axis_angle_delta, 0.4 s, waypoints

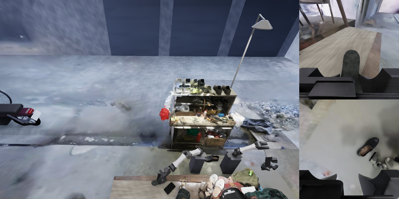R -119 -638 -28, -32 -17 -93, -52 85 3, 73. L -377 841 62, -47 76 -45, 85 53 0, 61. Camera -1209 934 1946, 81 2 -59, 3 -100 0

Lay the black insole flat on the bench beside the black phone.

right position: -5.9 0.9 -5.0; rotation: -0.12 0.23 -0.97 15.2
left position: -1.6 1.3 -2.5; rotation: 0.68 0.50 0.53 1.8; gripper: 5.6
